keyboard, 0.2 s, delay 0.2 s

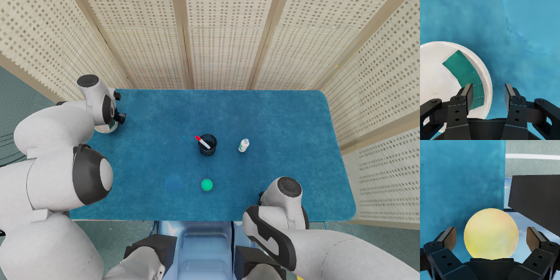R 232 856 -18, -1 97 -25, -1 -25 -97, 85. L -482 838 421, -18 98 -1, 98 18 -1, 38. Camera 894, 0 93 36, 100 -1 0

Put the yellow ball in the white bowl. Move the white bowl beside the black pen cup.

R> d1 r2 w1
